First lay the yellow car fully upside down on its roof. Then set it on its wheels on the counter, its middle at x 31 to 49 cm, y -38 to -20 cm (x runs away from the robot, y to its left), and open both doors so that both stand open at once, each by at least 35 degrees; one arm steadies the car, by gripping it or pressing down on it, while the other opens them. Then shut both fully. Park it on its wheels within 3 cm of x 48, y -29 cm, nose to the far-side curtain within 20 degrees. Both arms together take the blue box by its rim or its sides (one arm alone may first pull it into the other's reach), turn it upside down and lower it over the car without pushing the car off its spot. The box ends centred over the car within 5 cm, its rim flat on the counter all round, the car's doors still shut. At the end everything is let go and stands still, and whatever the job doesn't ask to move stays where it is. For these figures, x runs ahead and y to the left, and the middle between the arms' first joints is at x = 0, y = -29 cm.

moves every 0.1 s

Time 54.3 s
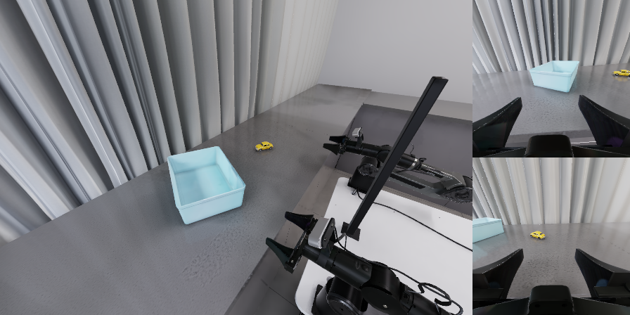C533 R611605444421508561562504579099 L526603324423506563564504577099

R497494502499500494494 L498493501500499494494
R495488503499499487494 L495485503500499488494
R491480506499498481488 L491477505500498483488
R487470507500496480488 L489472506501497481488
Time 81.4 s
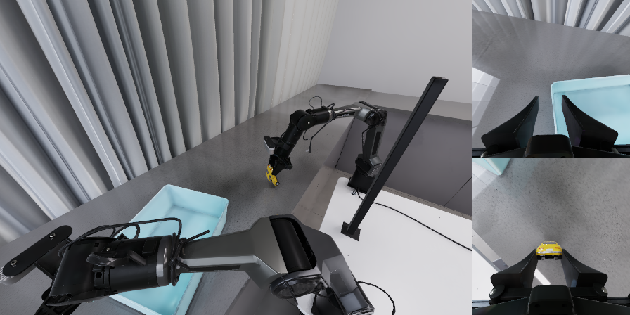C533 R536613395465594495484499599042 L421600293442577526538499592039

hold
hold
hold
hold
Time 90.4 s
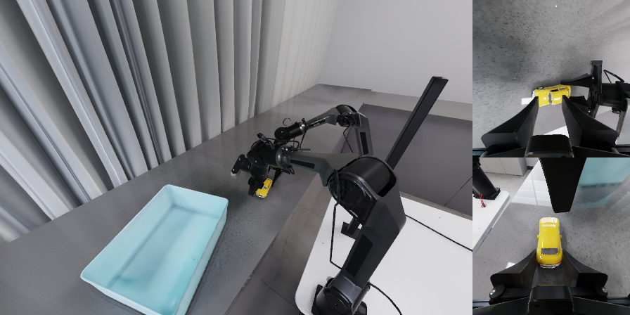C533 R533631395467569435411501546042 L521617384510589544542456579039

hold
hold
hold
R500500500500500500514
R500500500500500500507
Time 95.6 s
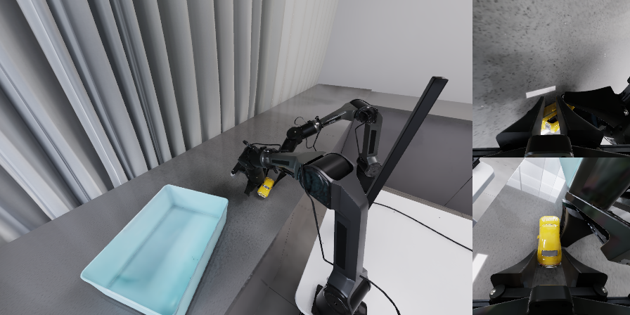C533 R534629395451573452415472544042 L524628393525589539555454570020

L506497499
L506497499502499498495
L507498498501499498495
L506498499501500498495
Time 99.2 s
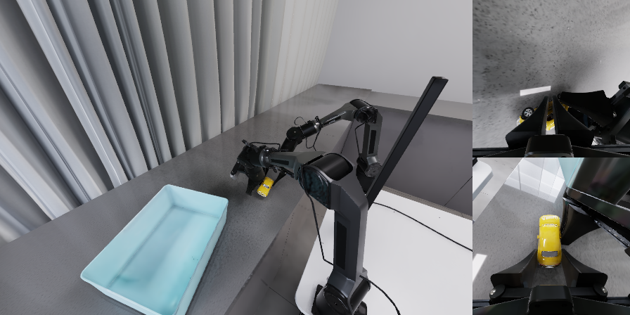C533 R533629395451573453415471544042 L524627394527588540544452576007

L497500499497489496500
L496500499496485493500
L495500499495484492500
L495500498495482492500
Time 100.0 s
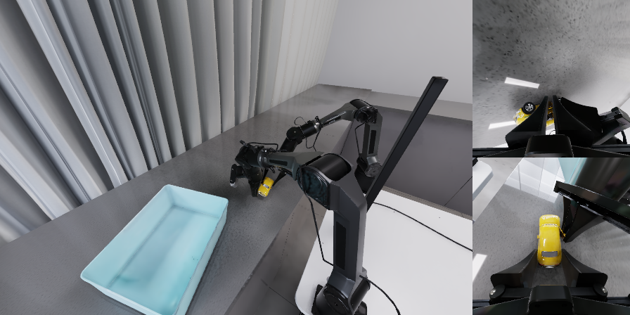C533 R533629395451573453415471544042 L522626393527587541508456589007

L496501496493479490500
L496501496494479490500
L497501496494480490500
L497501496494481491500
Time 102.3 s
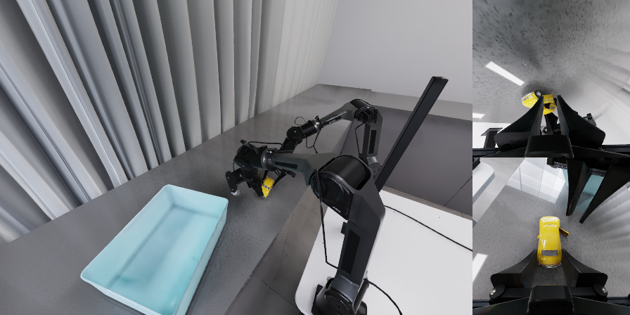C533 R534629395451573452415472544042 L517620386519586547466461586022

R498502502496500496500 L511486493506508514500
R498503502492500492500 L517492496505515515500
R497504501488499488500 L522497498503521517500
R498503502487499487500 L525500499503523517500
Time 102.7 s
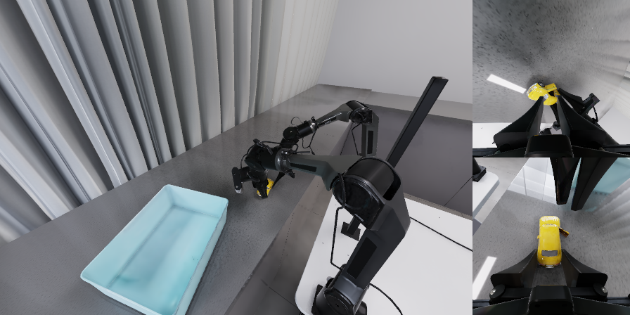C533 R533630395457572446413483545042 L522616382513586550484452586023

R498503502486499487500 L525502499503523518500
R498502502486499487500 L524504499503524518500
R499502502490499491500 L523506499503524518500
R499502502494500495500 L523508500503524518500
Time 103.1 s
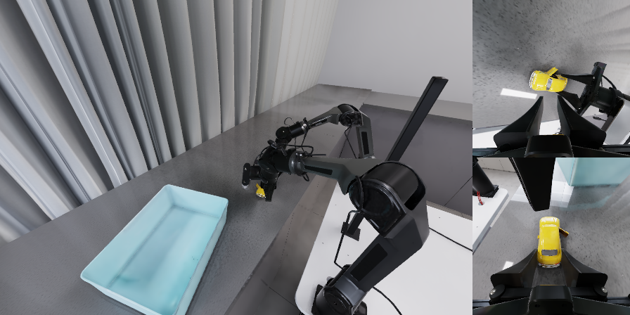C533 R533631395466570437411499546042 L530617380511586550513449585023

R499501501497500498500 L523511500503524518500
L522512500503523518500
L514508502502516514500
L506504503502510509500
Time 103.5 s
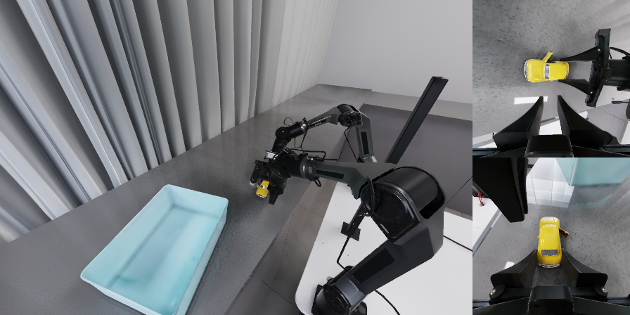C533 R533631395467570436411500546042 L537620379510586549537451579023

L500501505501505506500
L498501505501504505500
L499501505501503504500
L498501505501502504500
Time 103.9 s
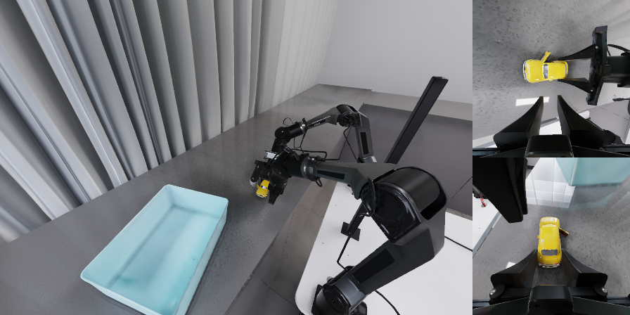C533 R533631395467569435411501546042 L537620379509586550539451578023

L499501504501502503500
L499501503
L499502501
hold
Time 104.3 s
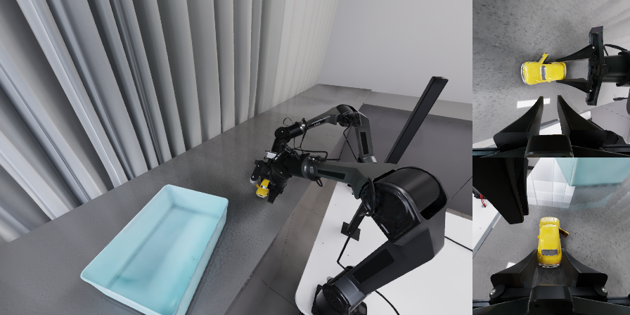C533 R533631395468569435411501546042 L537620380508586550542451577023

hold
hold
hold
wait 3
L500506503500499499495
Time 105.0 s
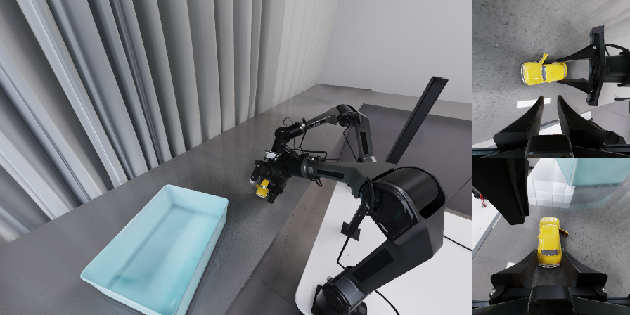C533 R533631395468569435411501546042 L537620380508586550542451577022

L500513506501498499495
L500518508501498498495
L501519509502498498500
L501517510
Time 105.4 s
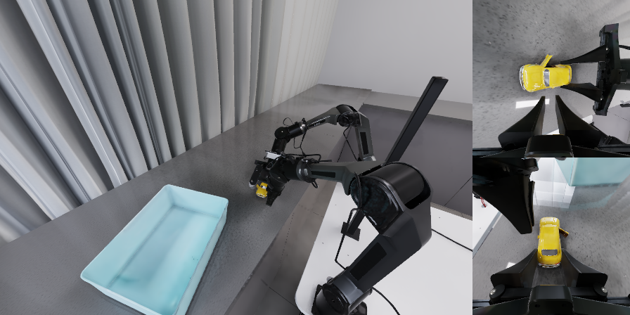C533 R533631395468569435411501546042 L536626382508586551540451577017

L501514511
L501512510
L501509508
L499505507
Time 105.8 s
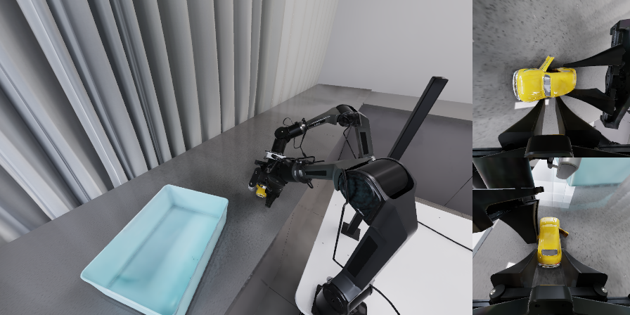C533 R533631395467569435411501546042 L536631385508586551540450577017

L497501506
L494499506
L492499507
L492499506
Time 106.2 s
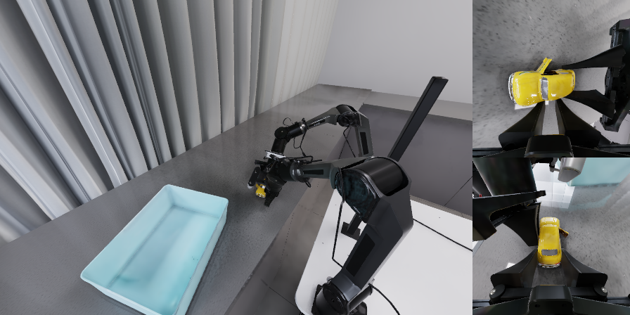C533 R533631395467569435411501546042 L536631387509585552540450576017

L493499504
L494499502
L494499502500499500495
L494499502500499500495
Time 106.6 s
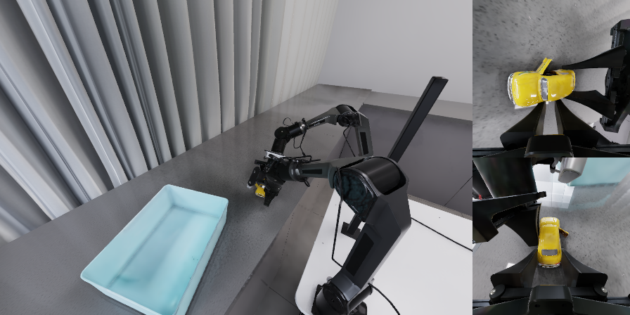C533 R533631396467568435412501547042 L536631387509585551540450577013

L494499502501499500495
L494498502501498500495
L494498501501498501495
L494499500
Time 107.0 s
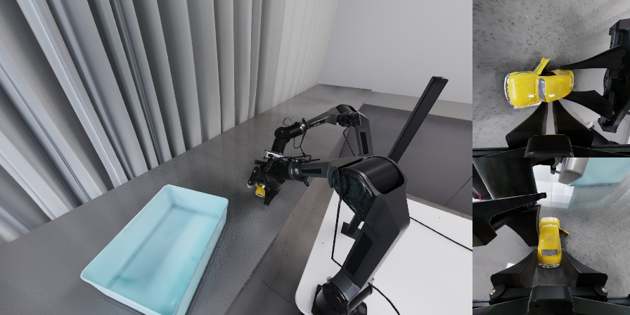C533 R532631396467568435412501547042 L536631388510585551540449576007

L494499500
L494499500
L494499500
L494499500
L494499500
L495499500
L495499500
L495499500
L495499500
L496500500
L496499500
L496499500
L496500500
L496499500
L496499500
L496499500
L499499499
L501500498
L503500498
L504500497
L504500496500503503500
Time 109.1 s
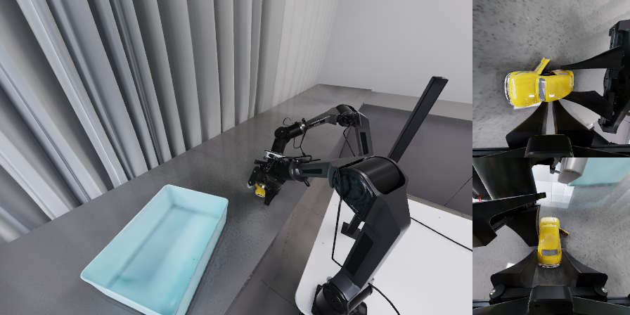C533 R532631396466569435412501547042 L536631388509585552540449576006

L505500495500507505500
L505500495500507504500
L505500495500506503500
L505500495500505502500
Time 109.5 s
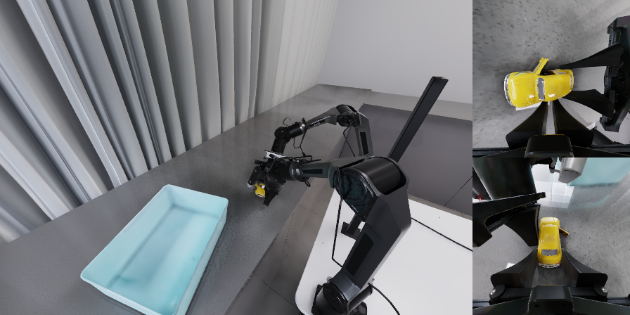C533 R532631396466569435412501547042 L536631387509585552543450575006

L505500495500504502500
L505500496500503501500
L505500496
L505500496
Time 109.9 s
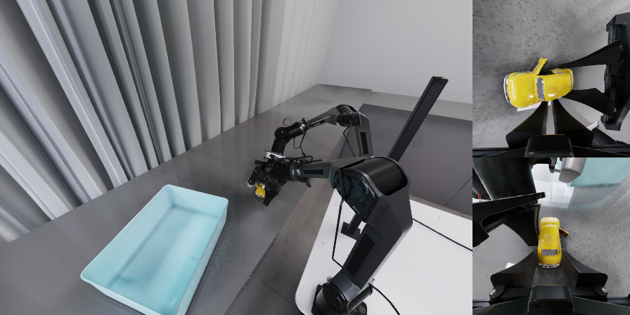C533 R532631395467569435411500546042 L536631387508585552545450574006

L504500497
L504500498
R501500502 L503500499
R501500502 L503500499
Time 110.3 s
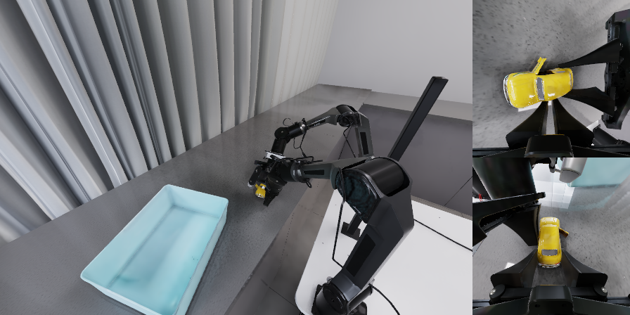C533 R532631395467569435411500546042 L536631386508585552546451574006

R501500503 L503500500
R501500503 L503500500
R500500502 L503500500
R500500502 L502500500
R500500502 L502500500
R500500502
R500500502
R500500502
R499500502
R499500502 L501500499500505503500
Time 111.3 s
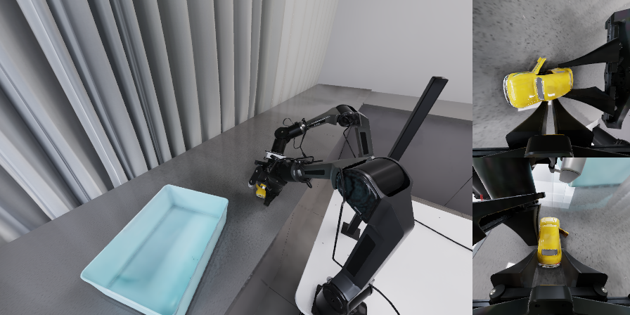C533 R533631395467568435411501546042 L536631386508585552546451574006

R499500502 L502501498501509506500
R499500502 L502501496501513509500
L501501496501515510500
L501502496501516511500
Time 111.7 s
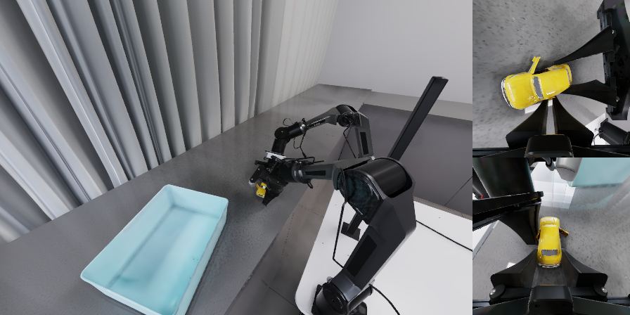C533 R533631395468568435411501545042 L537631386509585552559454566006

R498500502 L500502495501517512500
L499502494502518512500
L499502494502519513500
L498502494502520513500
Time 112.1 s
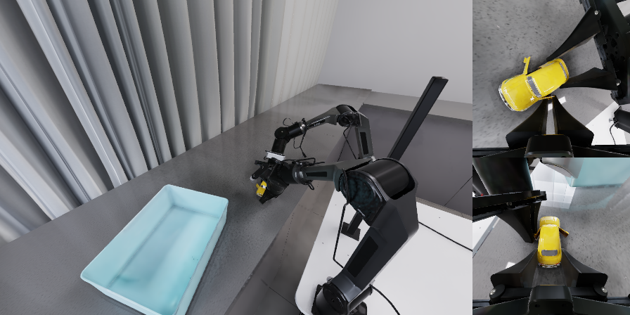C533 R533631395468569435411501545042 L538631384509585552575460552007

L497502494502520514500
L497502494501519514500
L496502495501518513500
L496501496502517512500
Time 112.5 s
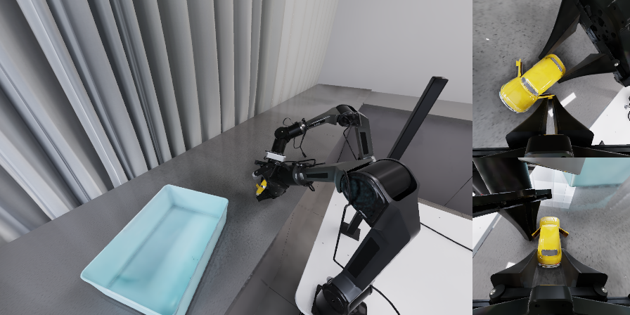C533 R533631395468569435411501545042 L537632383509585552589469535007

L496501496502516512500
L497501497501511508500
L497500499501505504507
R499500497 L501500501
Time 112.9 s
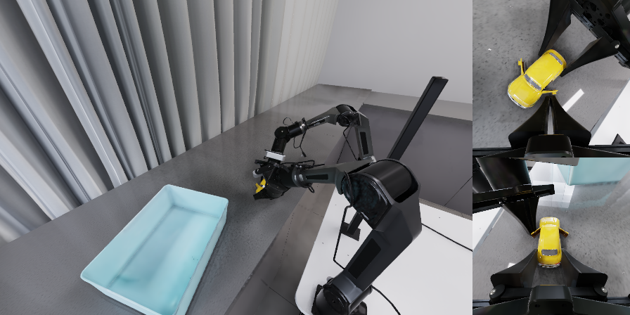C533 R533631396467569435412502547042 L535632382508585552594477524003

R499500496 L503500502
R499500496 L500500500500500500500
R499500496
R499500496
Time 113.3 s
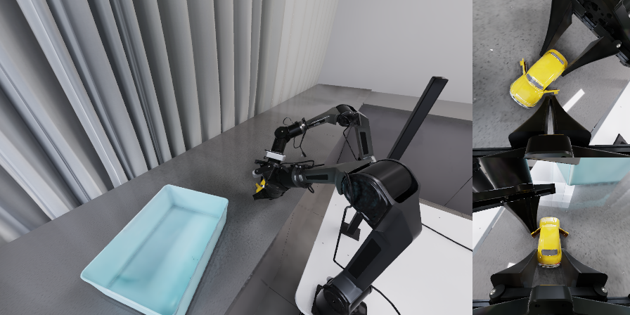C533 R533631396467569435412502547042 L535632381507585552594477524003

R499500496
R499500497 L502500501
R500500497 L502500501
R500501498 L505494497499502501514
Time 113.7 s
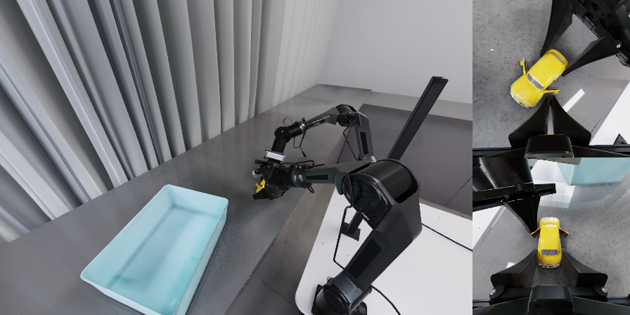C533 R533631396467569435411501546042 L535632381507585552594478524006

R499502499 L508488493499503501505
R499502499 L507481487499502501506
R500501499 L507477483499502499505
R500501499 L504478484498501499512
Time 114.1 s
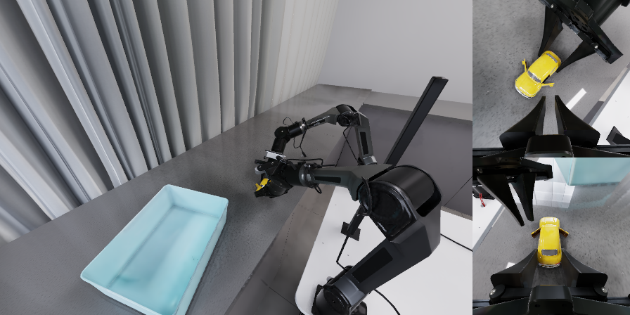C533 R533631396467569435411501546042 L536625378506585552595480522017

R500502499 L501480488498501498508
R500501499 L497485497497484489540
R500501499 L493488505496467479540
L492491509495454472540
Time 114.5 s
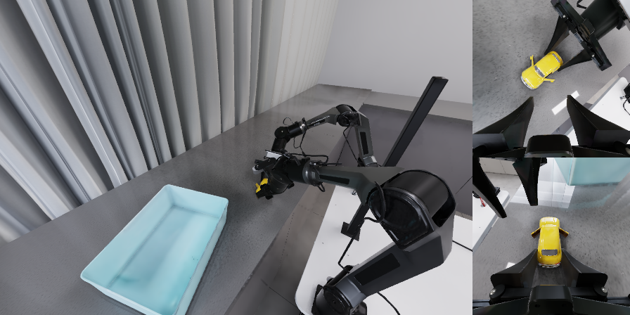C533 R533631396467569435411501546042 L535620376507586550585469542064

L491493511495450469540
L492497511494450468528
L492498511494450468511
L491499510493450468500
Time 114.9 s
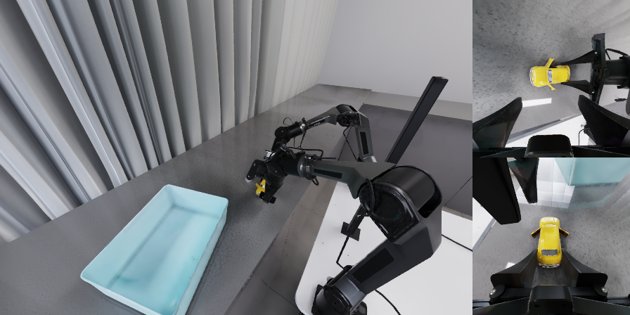C533 R533631396467569435411501546042 L533619379508587549535452580098

L491500510493449468500
L491501510493449468500
L491502510494450469500
L492503510494450469500
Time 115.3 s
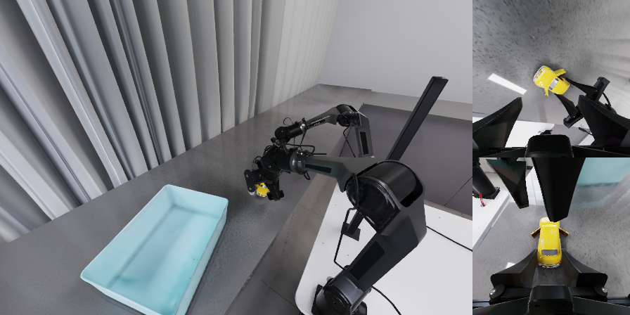C533 R533631396467569435411501546042 L530619382509588547477455587098

L492503510494450468500
L493504510494450468500
L493504511494449467500
L496502508496465477500
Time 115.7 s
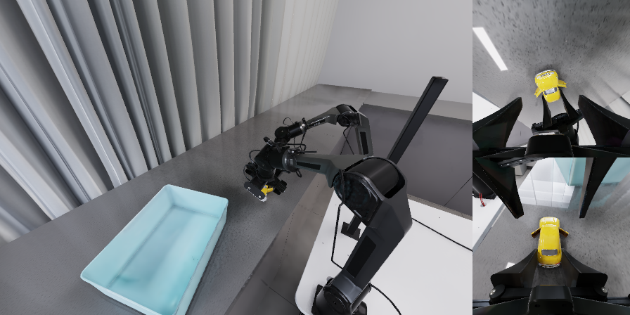C533 R533631396467569435411501546042 L527620384511588547423477560098

L499501505498482487500
L502499502499495494500
L502499502499498496500
L502499502500499497500
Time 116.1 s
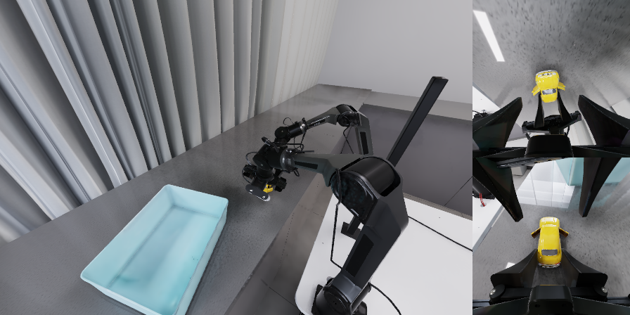C533 R533631396467569435411501546042 L527621385511587547413486547098

L502500502500499497500
L502500501
hold
hold
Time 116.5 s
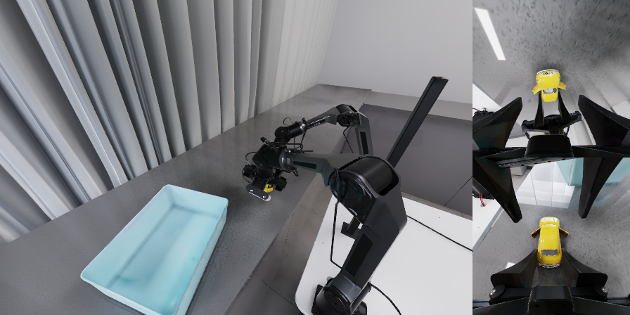C533 R533631396467569435411501546042 L527621385513587547412488547098

hold
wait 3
L500510500498500497500
L499517500497499495500
L499517500497499495500
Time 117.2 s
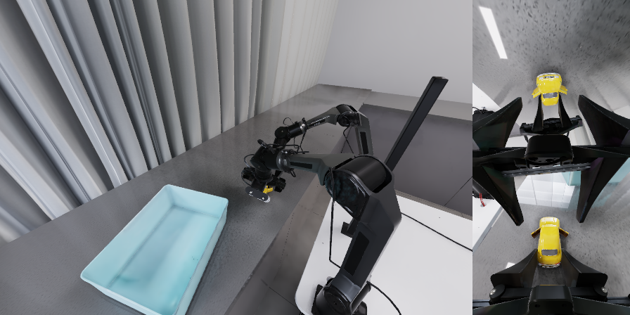C533 R533631396467569435411501546042 L527624386515588545411492545098

L501516502
L502514503
L502513503
L502512503
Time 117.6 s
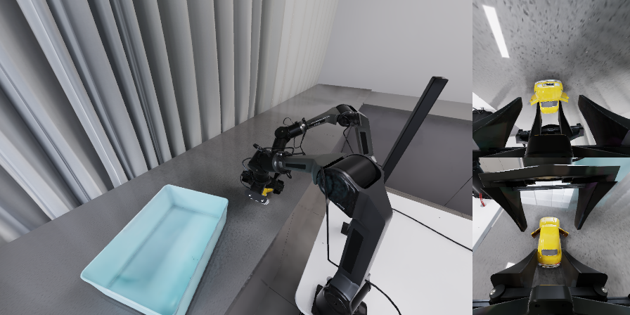C533 R533631396467569435411501546042 L526628387517588545411495545098

L502510501
L503508501
L504506500500501501495
L504504500500501501495
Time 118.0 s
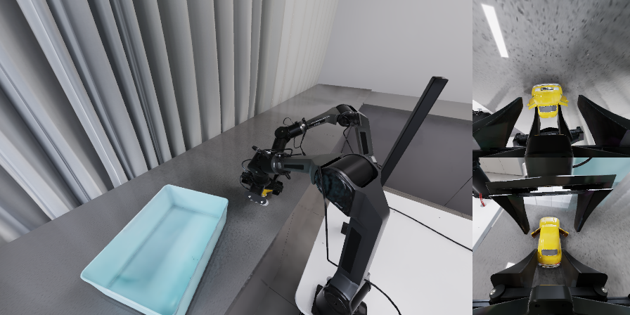C533 R533631396467569435411501546042 L526629387517588545410494544096

L505503502500502501490
L506503505500502501490
L507503506500502501490
L506501507500501501490
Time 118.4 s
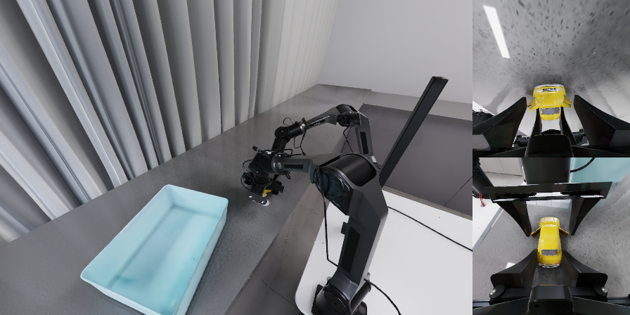C533 R533631396467569435411501546042 L528630388518588544411495545080

L504499506501501501490
L502499504501500502490
L501499502501501502490
L501499501500501501490
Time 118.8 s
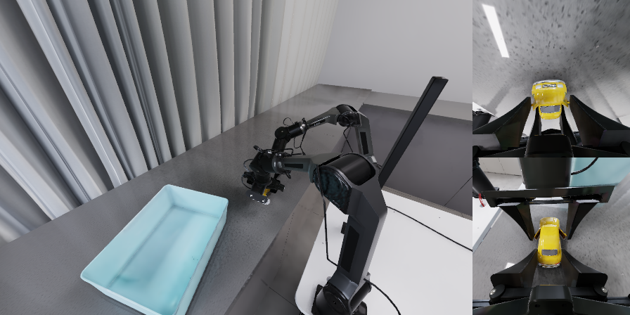C533 R533631396466569435411500546042 L528630389517588545411495545065

L501499500500501501490
L501500500500501501490
L501500500500501501490
L501500500500501501490
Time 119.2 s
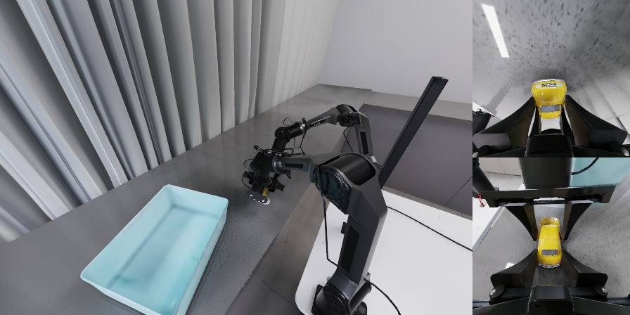C533 R533631396466569435411500546042 L528630389517588545411495545050

L501500499500500501490
L500500500500500501492
L499500500500500501494
L499500500500500501495
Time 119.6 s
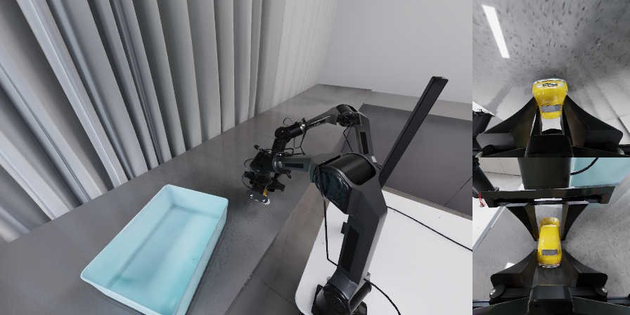C533 R533631396466569435411500546042 L528630389517588544411495546046

L499500500500500501495
L499500500500500500505
hold
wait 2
L500500500500500500524
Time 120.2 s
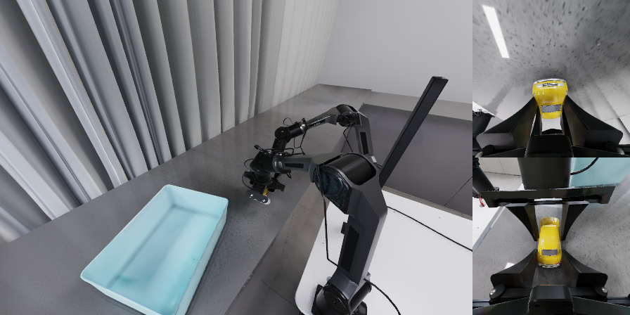C533 R533631396466569435411500546042 L528630389517588544411494546051

L500500500500500500524
L500500500500500500514
hold
hold
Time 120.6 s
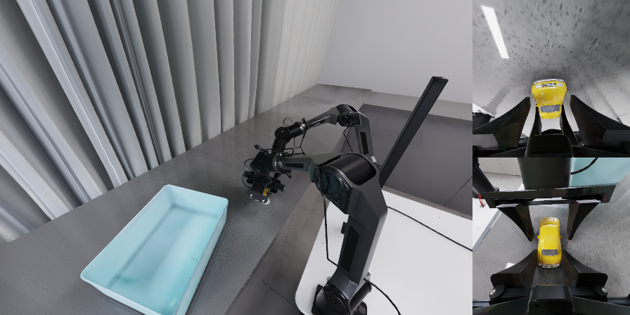C533 R533631396466569435412501547042 L528630389517588544411494546069

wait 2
L499490494502500503500
L496480489504500507500
R500495499 L492471481504500508500
R500489499 L488468475504500508500
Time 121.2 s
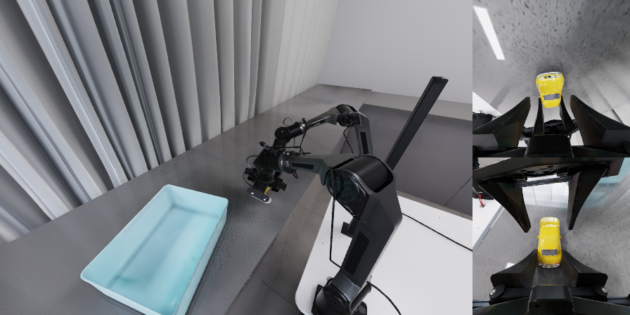C533 R533631396467569435412501547042 L527623386511587548412486545069

R498487503503507499500 L481469474503500510495
R495485507506514498500 L477471474503501512495
R492485511508520497500 L475472477503502514492
R488485514509524497500 L474473478503503515495
